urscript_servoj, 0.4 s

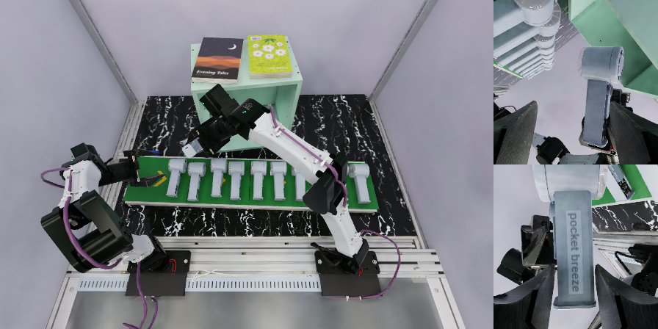R joints 51 127 134 -59 -13 96, 294 181 257, 20 61 -76, -59 -55 -59, 37. L joints 35 80 53 -54 57 -52, 273 303 192, 57 -63 -53, 76 14 64, 67. Camera -117 8 853, 51 1 -86, 1 -100 -1
servoj([0.8904, 2.2142, 2.3469, -1.0371, -0.2246, 1.6698]) # right
rq_move(145) # right
servoj([0.6142, 1.3886, 0.9182, -0.9393, 1.0014, -0.9132]) # left
rq_move(57) # left

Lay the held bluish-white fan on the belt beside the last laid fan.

servoj([0.8992, 2.2442, 2.3095, -0.9077, -0.3550, 1.8187]) # right
rq_move(255) # right
servoj([0.6647, 1.2185, 0.7643, -0.7544, 1.1488, -1.3274]) # left
rq_move(54) # left
